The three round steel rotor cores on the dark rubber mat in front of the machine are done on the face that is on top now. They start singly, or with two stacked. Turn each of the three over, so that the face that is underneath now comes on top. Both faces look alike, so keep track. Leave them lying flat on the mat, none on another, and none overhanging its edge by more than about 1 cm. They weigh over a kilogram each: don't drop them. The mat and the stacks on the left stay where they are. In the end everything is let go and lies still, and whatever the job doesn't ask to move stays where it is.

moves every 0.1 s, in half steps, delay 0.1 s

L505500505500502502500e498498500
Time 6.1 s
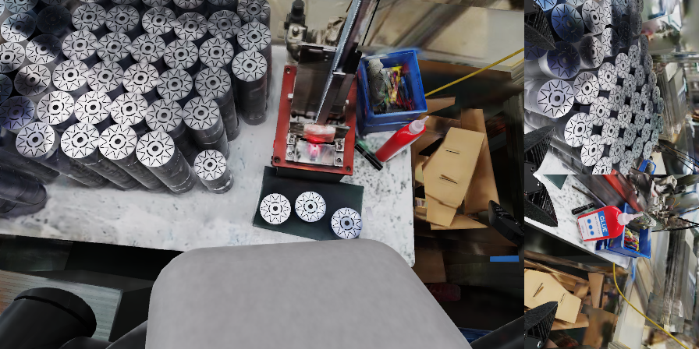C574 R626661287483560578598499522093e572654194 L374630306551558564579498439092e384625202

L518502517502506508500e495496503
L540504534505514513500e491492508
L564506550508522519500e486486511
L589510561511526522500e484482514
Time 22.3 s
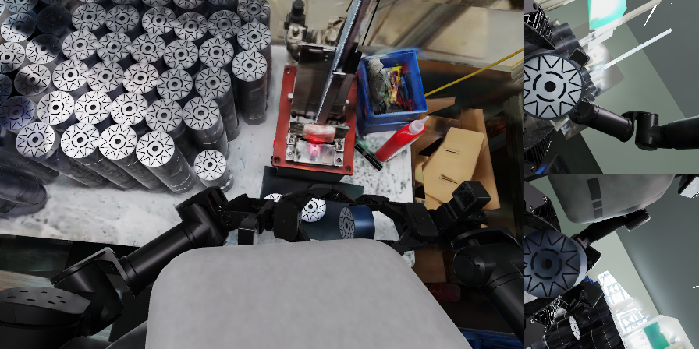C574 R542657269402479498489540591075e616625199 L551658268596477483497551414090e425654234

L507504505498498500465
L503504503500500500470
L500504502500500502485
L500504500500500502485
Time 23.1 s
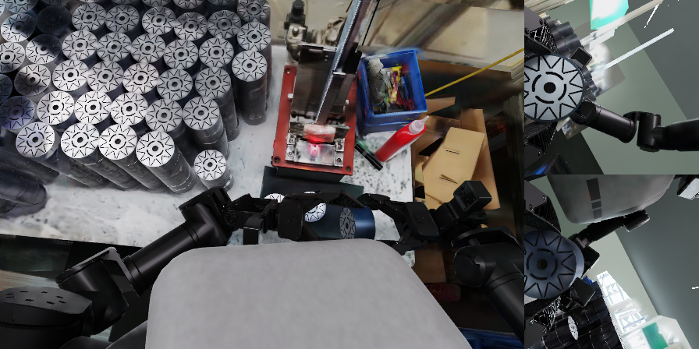C574 R542656269403477497489538592085e616625199 L552661268597480483495550413074e426654234

R503524493495500497507 L502468508501498494490e495496513
R511522494 L502470508501498494490e495496515
R521522493 L499476506503500493490
R528518496 L499474506503500493490
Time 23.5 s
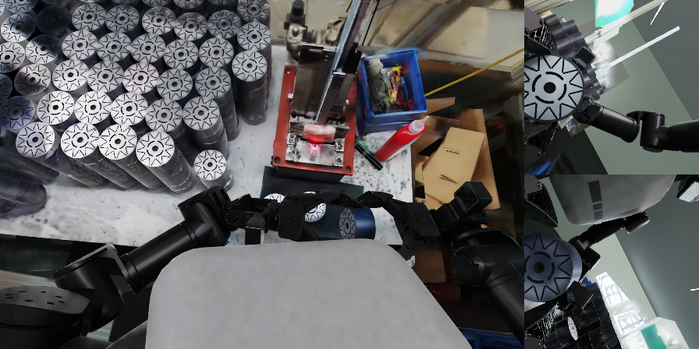C574 R544658268403477497488538592092e615626199 L552660268597480483495550414074e425654235

R531516500 L499476506501498494490
R526514499 L502488508500500502490
R522512499e509488506 L502498508502500510490
R514512497e508488507 L500502508502500512490
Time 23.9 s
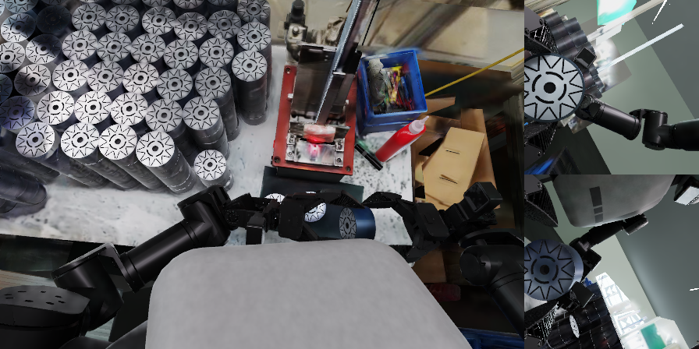C574 R549657269403477497489538592092e616625199 L552663269598486483492549413074e423653236

R505516495 L499500506502502512490
R505514495 L501504506502502512490
R511512496 L503502505504502511490
R516512497499500496500 L503500505504502511490
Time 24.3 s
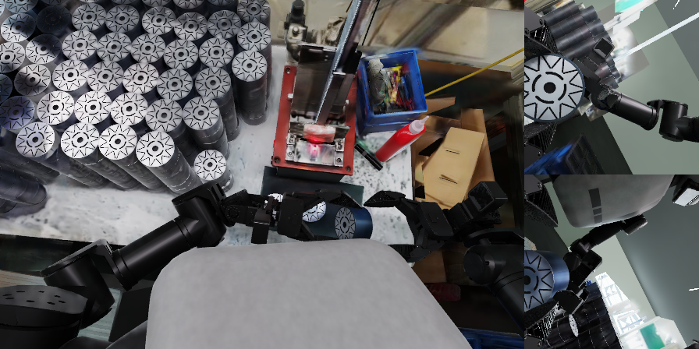C574 R551657268403477497488538592092e617624200 L552669269598500481483548414074e420652237

R518512498501500494500 L504500507504502511490
R520508498503500493500 L504500507502502512490
R520508496505500493500 L506500507502502512490
R518508498503502493500 L505500505505502513490
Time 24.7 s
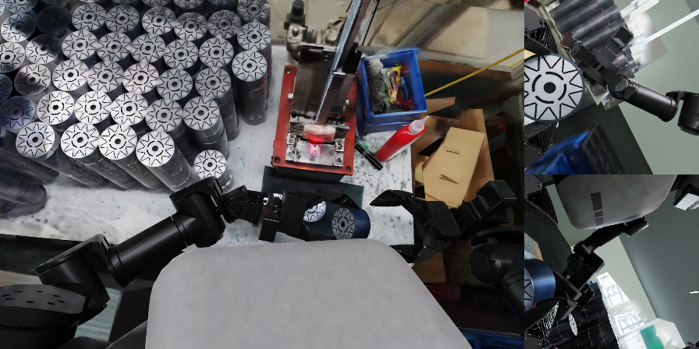C574 R553656268402479496489534593092e618623200 L552675270597512480477546414074e418652238

R518506498503502493500 L505500505505502513490
R518506496503500493500 L507498505504502511490
R517506494503500493500 L508500507502502512490
R516504497503500493500e511482506 L508502507502502512490
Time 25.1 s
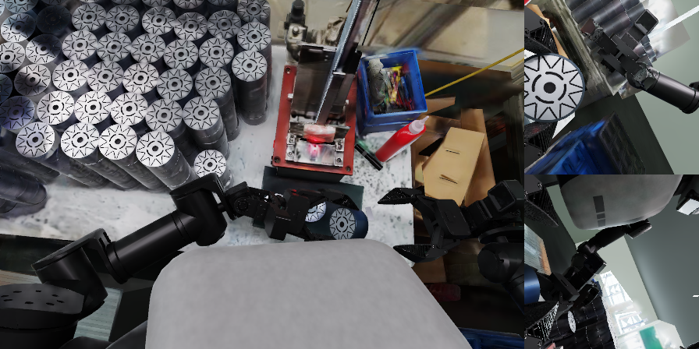C574 R556654269402482495490530595092e619621200 L552680270594525479469542415074e418651240

R516504497503500493500e511482506 L508500507504502511490
R516506497503500493500 L509500506504502511490
R516504497503500495500 L509500506504502511490
R516502497503500495500 L511500506502504512490
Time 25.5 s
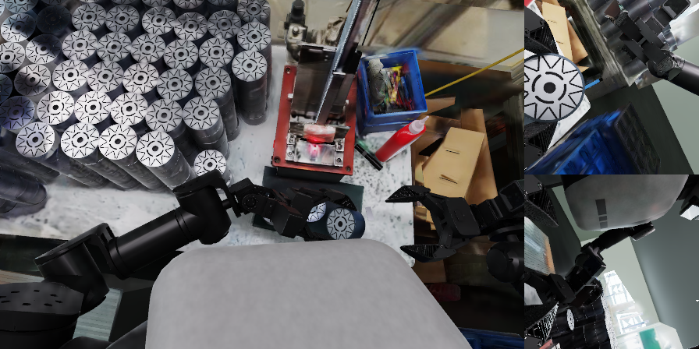C574 R559652269401484494490525596092e621618201 L552687271589540478462538415074e419651243

R514502499503500493500 L513498503502504512490
R510504498 L513488505503502505490
R507506496 L513484503503502503490
R509506496501500496500 L511490504504502509490
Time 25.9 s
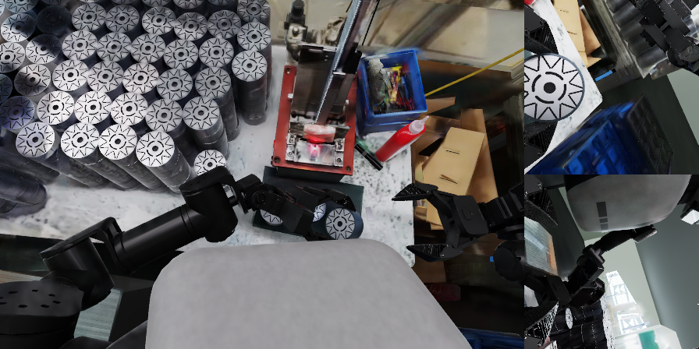C574 R561651269401486493490522597092e621617201 L552691272584549477457533416074e421651245

R510506498 L511490506504502511490
R508508498 L513484503504504511490
R507508496499502496500e507486503 L513482503504504511490
R507508496e509484504 L515482503504502511490
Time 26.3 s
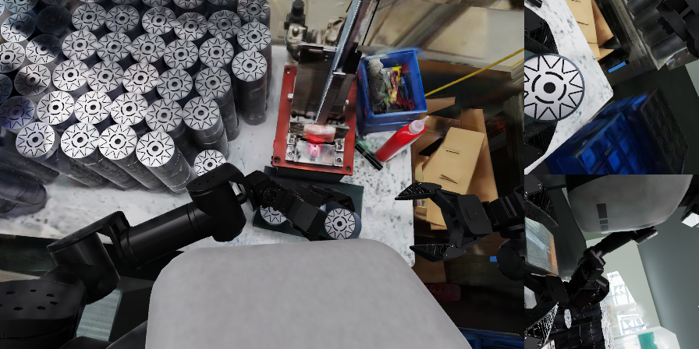C574 R562649269401486494491520598092e622616201 L551693272578558476452529417074e424650248

R505510495497500495500 L515484503502502512490
R503510497 L513484503503504514490
R505508497499500496500 L513486505505504513490
R505508497 L515486505504504511490
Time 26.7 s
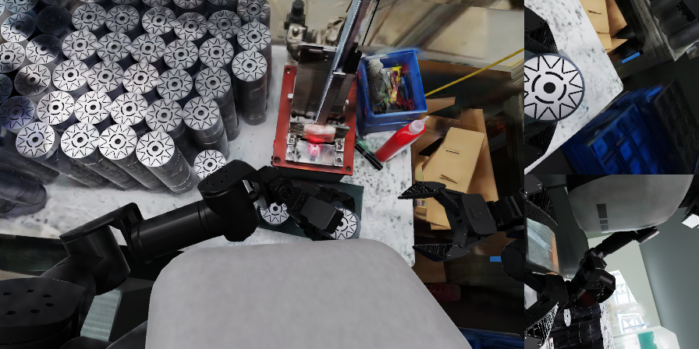C574 R563649269401488493491519598092e623614201 L551695272569568475448522418074e429650252

R507508496499500496500 L513488503502504512490
R508508498 L511490506503502514490
R508508498499500496500 L510494508505502515490
R508508498 L511494506505502513490
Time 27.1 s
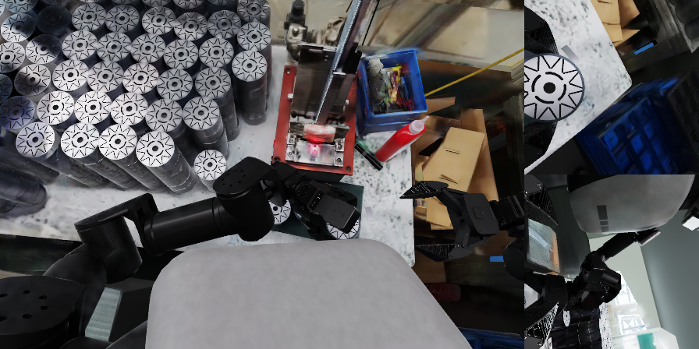C574 R564648269401488493491517598092e623613201 L551696272558577474444515419074e435649257

R506510499 L511490504503502505490
R506510499499502494500 L511490506501502506490
R505508497 L508494507502502512490e525482533
R505508497 L510492508504502507490e521482532
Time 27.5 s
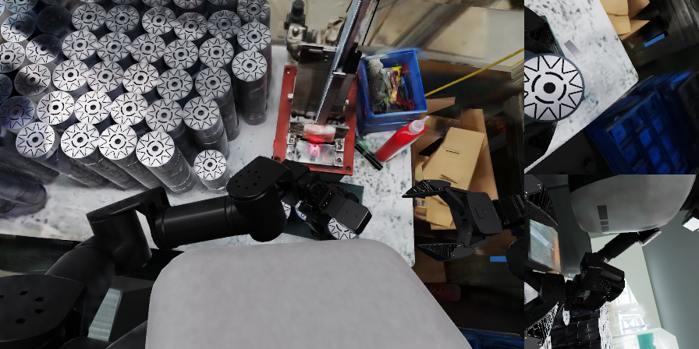C574 R564647269401490493491516598092e624612201 L551697272552581474442511419074e439647260

R505510495 L510492508504502507490
R505510497497500497500 L508496509502502512490
R505510497 L509492506504502509490
R505510497499500496500 L510492508504502507490
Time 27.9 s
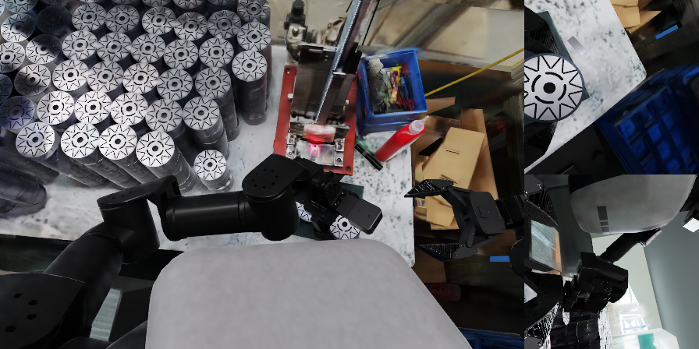C574 R565646269401490493491516598092e624611201 L552698272544586474440507420074e444645265

R505510497 L508496507502502512490
R505510497 L508496509504500509490
R505510497 L512494508504502507490
R505508497499500496500 L508496507502502512490e531474530
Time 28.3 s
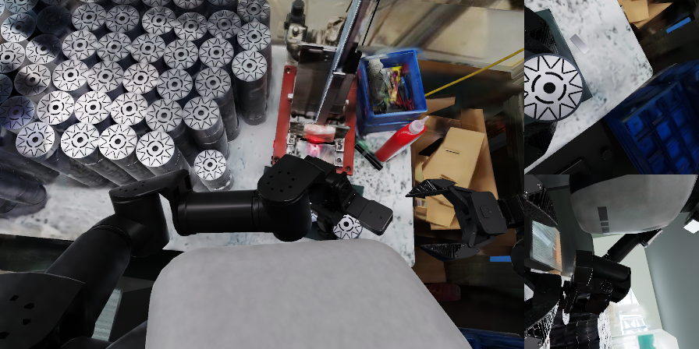C574 R565646269401491492491515599092e624611201 L551700272535590473439500421074e449642268

R506508499e505488505 L508494509502502510490e527474529
R504510499e505490505 L510490510
R503514497 L508492509
R503514497 L505492505
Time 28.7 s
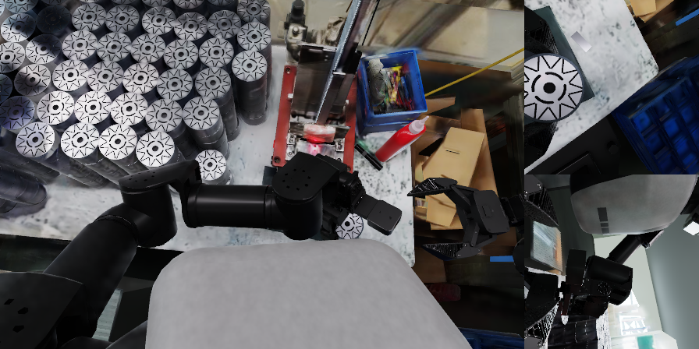C574 R565645269401491492491513599092e625610202 L552700272532591473438498421074e452640271

R503514497 L507490505
R503514497 L507490505
R503514495 L507490505
R501510496 L507490505
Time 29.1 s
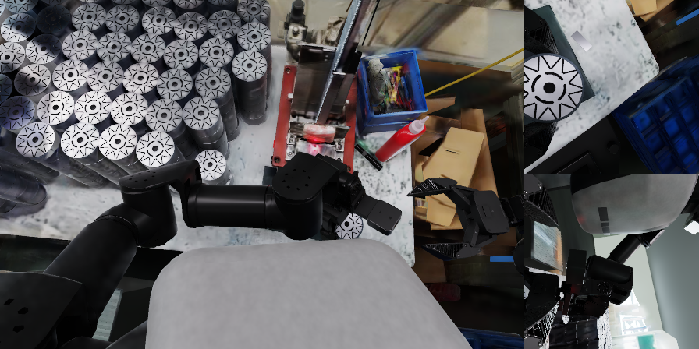C574 R566646269401491492491514599092e625610202 L552700272531591473438498421074e452640271

R502508498 L507490505
R500508498 L507490505
R500506498 L505492505
R500506498 L503494503
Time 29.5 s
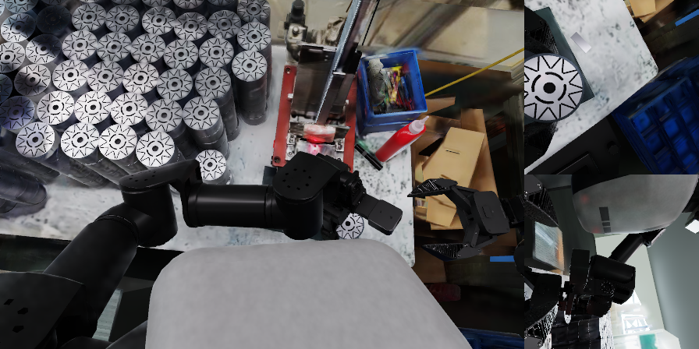C574 R566646269401492492491514599092e625610202 L552699273532591474438499421074e452639271

R500506498
R500506498
R500506498
R500506498
R500504498
hold
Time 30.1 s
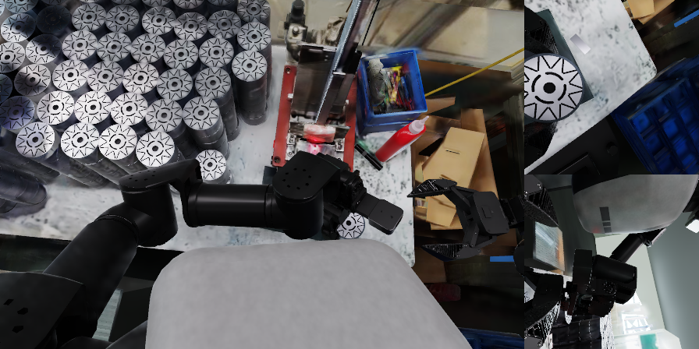C574 R566647269401492492491515599092e625610202 L552699273532591474438499421074e452639271

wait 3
L500506498
L499510496
L499520496
L497530497
L495536497
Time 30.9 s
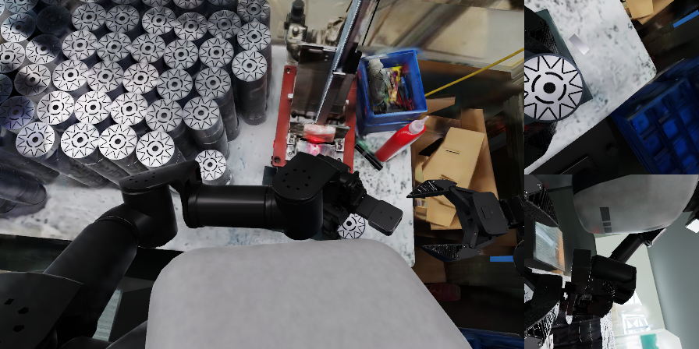C574 R566647269401492492491515598092e625610202 L553701273533591474438500421074e452640270

L495534497
L495534497
L497534497
L497530495e497498505
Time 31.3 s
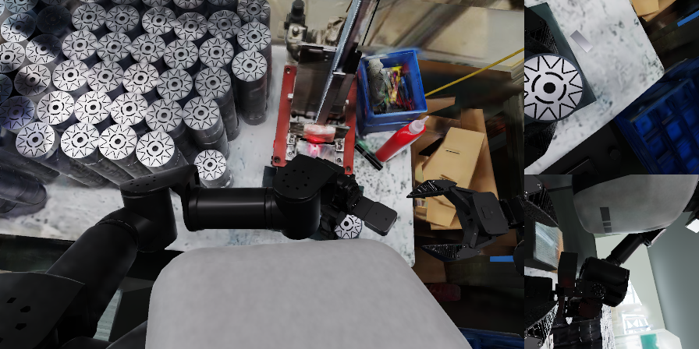C574 R566647269401492492491515598092e625610202 L552707273533591475438500421074e452641269

L498522492e497496507
L496516499
L497514503
L498512498500500500519
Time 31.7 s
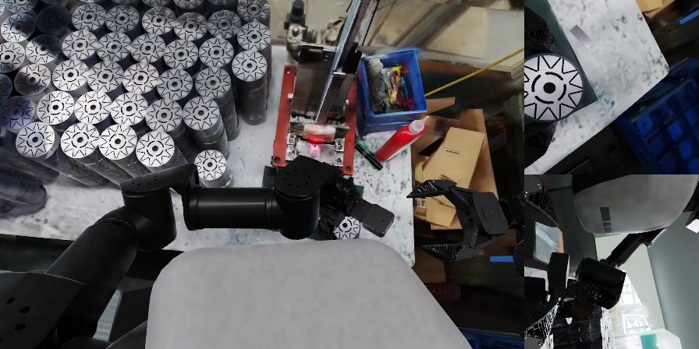C574 R566647269401492492491515598092e625610202 L553709273533591474438500421074e452641269

L497510497500500500519
L495510495498498502517
L491514494499498504508
L487504497
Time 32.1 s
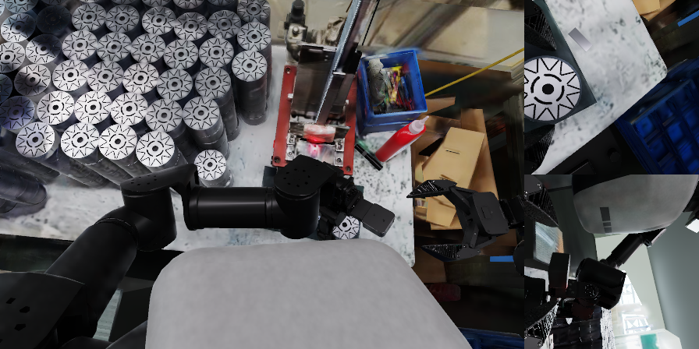C574 R566647269401492492491515598092e625610202 L554708273534591475438501421092e452640270

L484494499
L480490504e486488519
L481490506e486486519
L479492508
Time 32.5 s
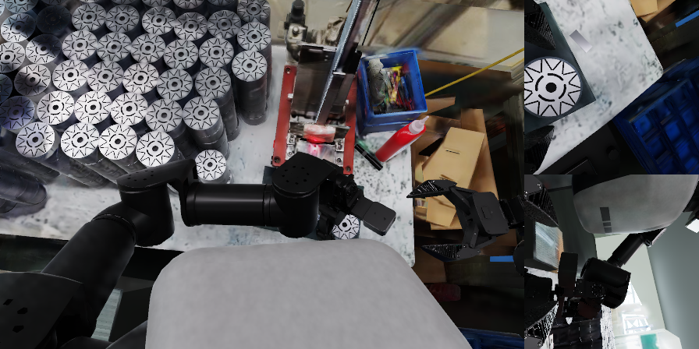C574 R566647269401492492491515598092e625610202 L552704274534591475438501421092e451639272

L480494502
L480492504
L480490504
L484500503
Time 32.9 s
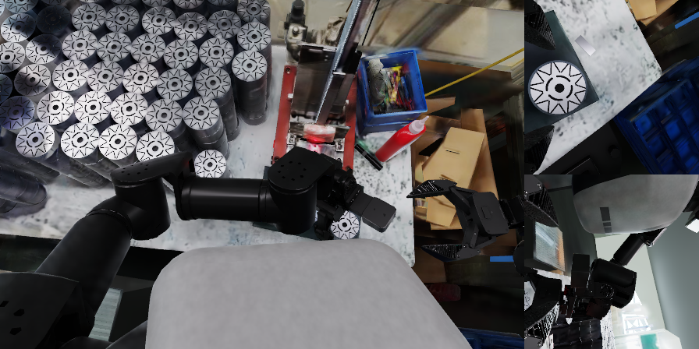C574 R566647269401492492491515598092e625610202 L551700275534591475438501422092e449637274

L488510501
L487514499
L487514499
L489514496
L489514496
L489514496
L489514496
L489514496
L489514498
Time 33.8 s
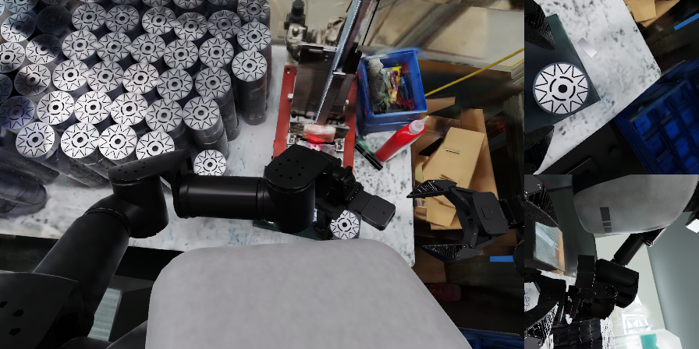C574 R566647269401492492491515598092e625610202 L550699275534591475438501421092e449637274

L491512496
L493510497
L493510497
L495508497
L495508497
L496508499
L496508499
L495508497
L495506497
L495506497
L495506497
L495506497
L495506497
L498506498
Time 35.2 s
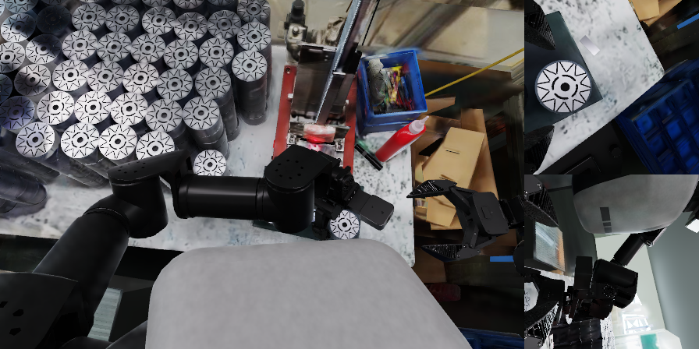C574 R566647269401492492491515598092e625610202 L549700275533591475438500421092e448637274

L498504498
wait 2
L491504504503502503500e500498502
L466510515512506516500e504494507
L441510531522510528500e509486514
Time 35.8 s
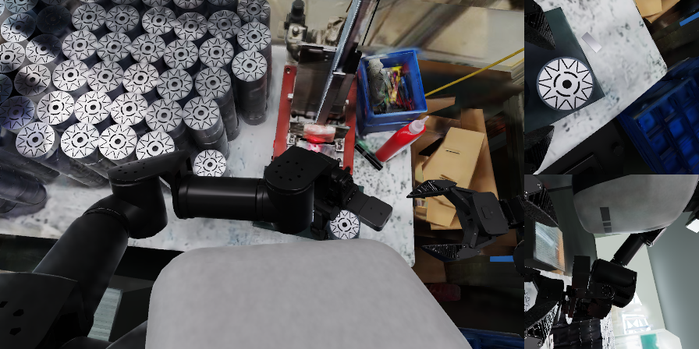C574 R566647269401492492491515598092e625610202 L545702277527593477437499422092e449636275

L433502539529512533500e512480520
L435492538529510533500e512478520
L447488532526506527500e512480518
L470488521517504515500e509486512
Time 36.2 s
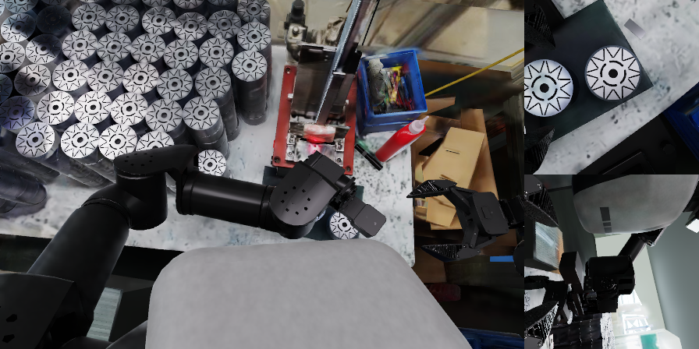C574 R566647269401492492491515598092e625610202 L531701285503600497433499426092e450633278

L490494508507502505500e503494505
L499498504
hold
hold
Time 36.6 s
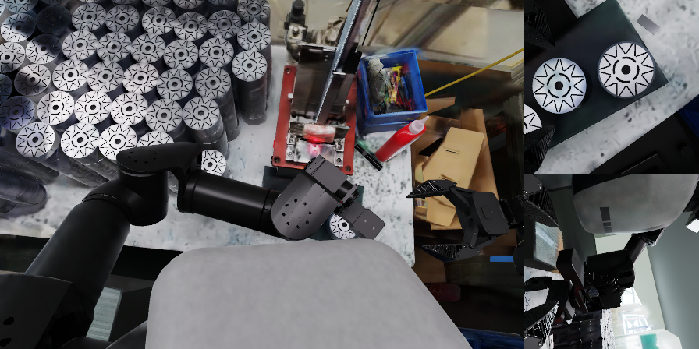C574 R566647269401492492491515598092e625610202 L530700285502600498432500426092e451632279

hold
L501508506
L500518510
R496502501 L499526504
R494506501 L500528500e503494505
R488512501 L500528498e506490507
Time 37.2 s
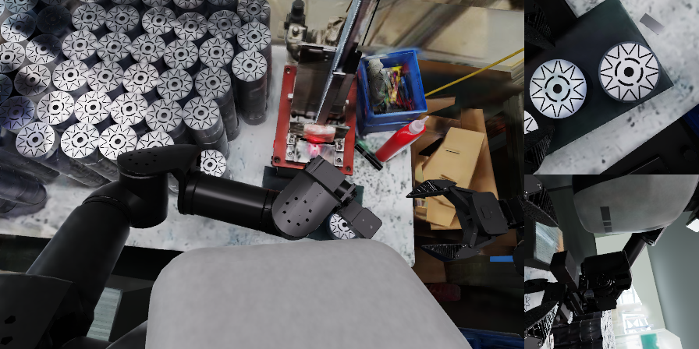C574 R565648269401492492491515598092e624611202 L530705286502600498433500426092e451633278

R482518502 L499524506
R480520502 L502524502
R480518504 L501524496
R482518504 L503514495498502500465
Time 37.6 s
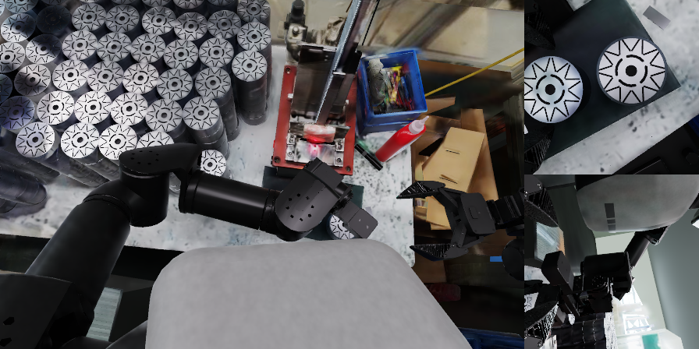C574 R561652269401492492491516598092e623614203 L530710287502600499433500426090e451633278

R482518504 L501508496498502500465
R480518504 L504502499500500500470
R480518504 L504502499500500500485
R480518504 L504502499500500500486
